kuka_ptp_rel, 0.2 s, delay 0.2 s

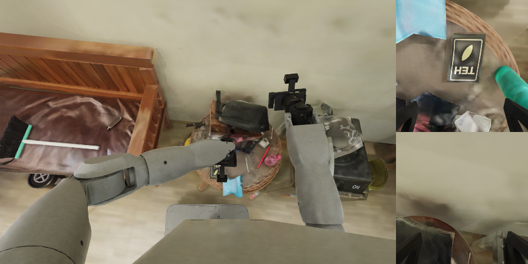R joints 5 -10 0 97 0 -39 0, 608 -294 392, 80 -8 -60, 2 -99 16, 89. L joints 33 19 -88 -75 -62 -22 60, 364 -48 169, -3 -1 -100, 3 100 -1, 89. Torso joints -240. Base. Head 0 68. Camera 159 60 1092, 37 0 -93, 0 -100 0

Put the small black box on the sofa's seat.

R: GRIP(90.0)
L: PTP_REL {A1 0.00, A2 -0.69, A3 -0.75, A4 1.24, A5 -1.12, A6 -0.44, A7 -1.22}
